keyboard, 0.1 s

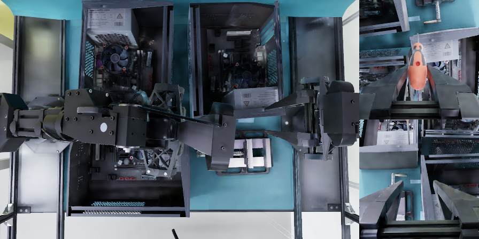R 203 465 20, -73 68 -1, -1 0 100, 42. L 2 458 -3, 27 96 -3, -10 0 -99, 22. Camera 830, 2 100 5, 100 -2 0

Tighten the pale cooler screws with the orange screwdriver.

L> a12 s9 e2 j3 x22
